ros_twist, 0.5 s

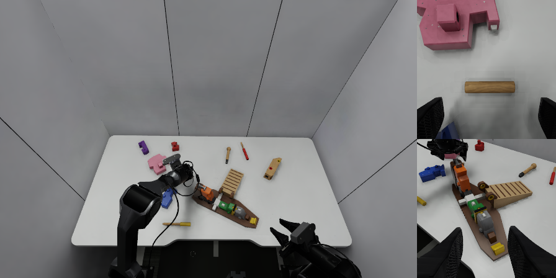R 134 -198 217, 71 56 -44, 62 -79 0, 38. L 423 194 53, 44 26 -86, 50 -86 0, 85. Camera -101 59 970, 63 -2 -77, 0 -100 2

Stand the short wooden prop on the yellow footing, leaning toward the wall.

right_twist: {linear: {x: 0.000, y: 0.000, z: 0.000}, angular: {x: 0.00, y: 0.00, z: 0.00}}
right_gripper: {position: 0.037}
left_twist: {linear: {x: 0.028, y: 0.017, z: -0.039}, angular: {x: 0.02, y: 0.00, z: 0.02}}
left_gripper: {position: 0.085}
